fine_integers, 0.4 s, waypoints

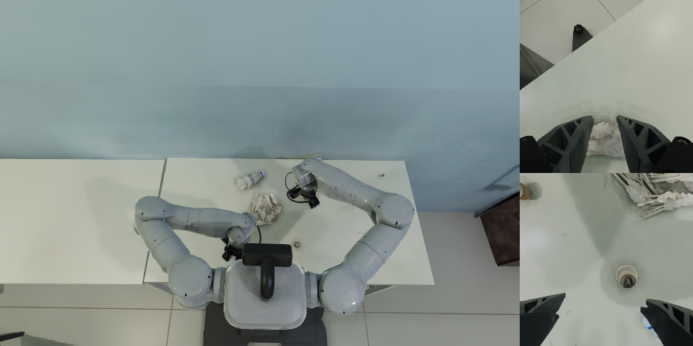R 412 -177 137, 4 -13 -99, 89 46 -3, 78. L 160 129 35, -24 17 -96, 58 81 0, 23. Camera -116 15 1334, 47 1 -88, 4 -100 1
41170,-17716,13660,15753,25922,-1416,7758,15978,12911,3517,-8681,-27185,-1366,2295

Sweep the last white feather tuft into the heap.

41173,-17709,13664,15756,25904,-1390,7860,15759,12803,1786,-8690,-27150,-1263,2338
